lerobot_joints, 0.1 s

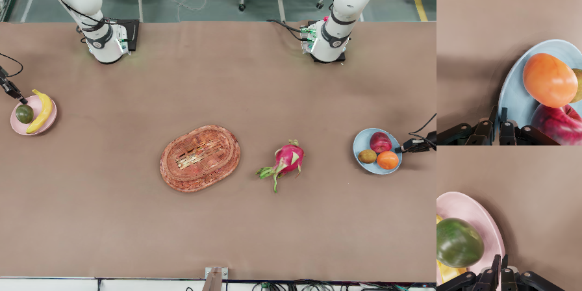R joints -40 21 -23 -138 59 131 -62, 281 -869 29, 40 34 -85, -64 -56 -53, 2. L joints 51 39 -20 -105 -18 125 47, 514 754 26, 1 -53 -85, 1 -85 53, 4. Camera 868 28 1050, -34 -2 -94, -1 100 -2
{"right_j1.pos": -40.2, "right_j2.pos": 20.7, "right_j3.pos": -23.0, "right_j4.pos": -137.7, "right_j5.pos": 58.7, "right_j6.pos": 130.9, "right_j7.pos": -62.5, "right_grip.pos": 3, "left_j1.pos": 51.2, "left_j2.pos": 38.6, "left_j3.pos": -20.1, "left_j4.pos": -105.4, "left_j5.pos": -17.8, "left_j6.pos": 124.6, "left_j7.pos": 47.3, "left_grip.pos": 4}

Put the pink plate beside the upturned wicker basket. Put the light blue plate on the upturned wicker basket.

{"right_j1.pos": -36.1, "right_j2.pos": 12.9, "right_j3.pos": -23.7, "right_j4.pos": -141.4, "right_j5.pos": 54.5, "right_j6.pos": 131.1, "right_j7.pos": -55.5, "right_grip.pos": 0, "left_j1.pos": 51.6, "left_j2.pos": 35.7, "left_j3.pos": -20.4, "left_j4.pos": -106.3, "left_j5.pos": -18.4, "left_j6.pos": 122.6, "left_j7.pos": 46.9, "left_grip.pos": 0}
